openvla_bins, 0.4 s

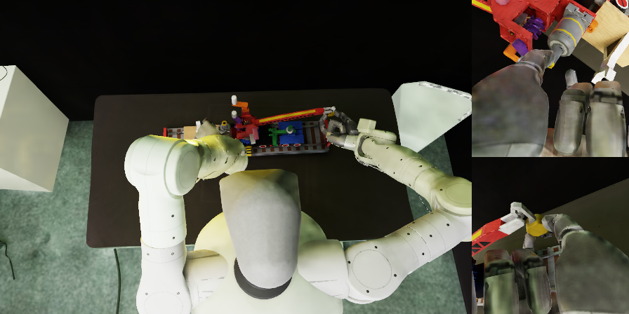R 331 -149 1253, -18 -86 48, 94 -29 -16, 21, tips -30 -82 197, -27 -109 198, -15 -76 99, 4 -80 92, 22 -87 79. L -53 -91 1190, 30 -13 94, -91 -33 25, 28, tips -34 86 195, -32 121 194, -12 79 97, 5 80 91, 24 86 80. Camera 1301, -1 -32 -95

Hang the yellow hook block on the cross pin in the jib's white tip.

124 129 129 128 128 128 17 128 128 128 128 128 128 128 128 128 128 128 128 128 128 128 128 128 128 128 128 128 81 128 128 128 128 128 128 128 128 128 128 128 128 128 128 128
